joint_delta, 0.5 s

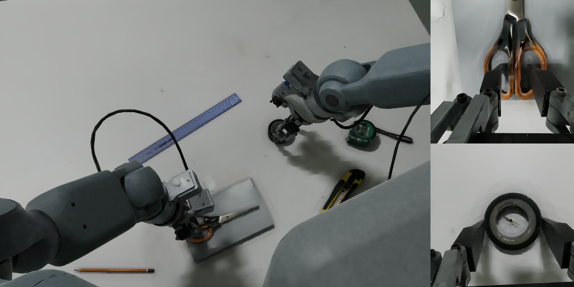R joints -18 54 -63 64 80 -26 11, 496 -204 25, 31 15 -94, 42 -91 0, 57. L joints 6 -60 87 -70 -32 14 25, 366 78 26, -3 -34 -94, -100 8 0, 26. Camera 2 215 1124, 42 -21 -88, -44 -90 0

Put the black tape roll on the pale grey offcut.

R512472507556514477526487 L494506499487500507501501
